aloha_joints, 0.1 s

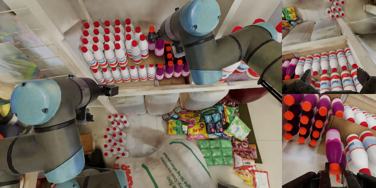R joints 119 -68 83 -142 -91 1, 614 115 742, 53 29 -80, -49 87 0, 21. L joints -75 -52 -130 -61 82 15, 374 308 738, 48 0 -88, 1 100 1, 87. Camera 167 103 1252, 35 11 -93, 12 -99 -7
[-1.304, -0.909, -2.262, -1.065, 1.440, 0.258, 1.00, 2.078, -1.189, 1.443, -2.482, -1.583, 0.013, 0.24]

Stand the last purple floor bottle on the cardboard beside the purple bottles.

[-1.304, -0.909, -2.262, -1.065, 1.440, 0.258, 1.00, 2.077, -1.185, 1.443, -2.485, -1.581, 0.011, 0.00]
